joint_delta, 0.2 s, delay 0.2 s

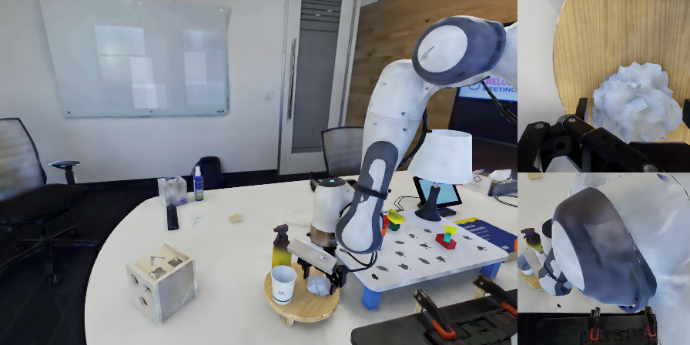R joints 23 44 1 -131 -22 175 105, 422 228 60, 0 0 -100, 87 50 0, 88. Camera -146 612 662, 90 -28 -34, -29 -96 3

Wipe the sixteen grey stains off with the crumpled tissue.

R500505500503500502501500
